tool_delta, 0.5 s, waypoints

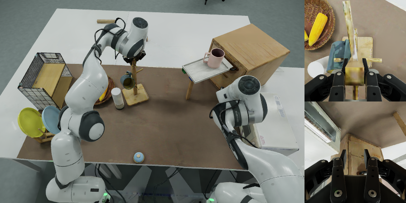R 402 795 555, 22 86 46, -87 -5 49, 38. L -122 809 820, -20 95 24, 91 9 41, 26. Camera 1126, -1 83 55, 100 1 0

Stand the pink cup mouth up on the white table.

R500500500501500501501 L495496502500500500541
